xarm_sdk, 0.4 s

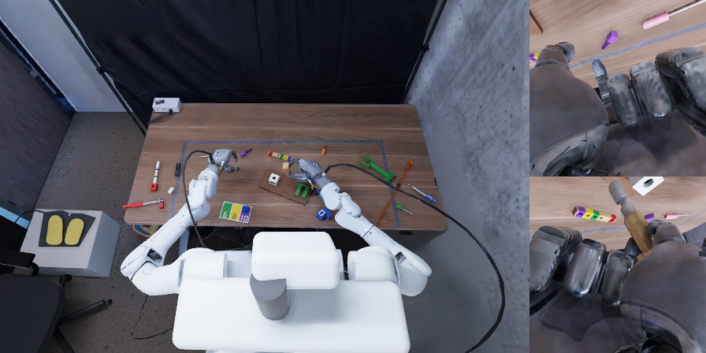R 512 -40 140, 17 66 -73, -97 23 -2, 19, tips -49 -151 237, -47 -179 238, -25 -147 137, -3 -149 133, 15 -155 126. L 547 193 149, 16 -23 -96, 95 30 8, 27, tips -71 148 226, -71 183 227, -35 153 129, -16 156 127, 5 164 120. Camera -160 41 1321, 48 2 -88, -1 -100 -2
right.set_servo_cartesian([512.4, -39.8, 139.7, -178.1, 43.2, -101.9])
right.set_gripper_position(173)
right.move_thumb(-48.5, -151.3, 236.8)
right.move_index(-46.9, -179.1, 237.7)
right.move_middle(-24.6, -146.6, 136.6)
right.move_ring(-3.2, -148.6, 133.4)
right.move_little(15.0, -154.6, 125.9)
left.set_servo_cartesian([546.6, 193.0, 149.4, 175.0, 15.5, 106.3])
left.set_gripper_position(243)
left.move_thumb(-71.1, 148.5, 226.5)
left.move_index(-70.8, 183.4, 227.0)
left.move_middle(-34.5, 152.9, 128.6)
left.move_ring(-15.7, 155.7, 126.8)
left.move_little(5.2, 164.0, 119.7)

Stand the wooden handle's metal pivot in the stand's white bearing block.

right.set_servo_cartesian([520.0, -2.3, 138.7, -179.4, 53.0, -103.1])
right.set_gripper_position(0)
left.set_servo_cartesian([546.6, 192.9, 149.3, 175.0, 15.5, 106.3])
left.set_gripper_position(270)
left.move_thumb(-70.7, 149.3, 226.2)
left.move_index(-70.6, 182.8, 226.9)
